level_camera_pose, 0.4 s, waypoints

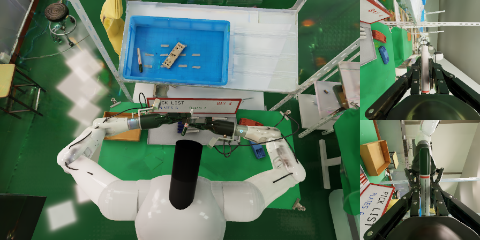R 32 923 317, -99 0 17, 0 -100 0, 16. L 52 922 346, 99 1 15, 1 -100 0, 20. Camera 1247, 1 94 33, 100 -1 0
R508731329401500517500400500016 L513731336599501515501400500020

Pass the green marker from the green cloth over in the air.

R508731330401500517500400500000 L513730336599501515501400500047
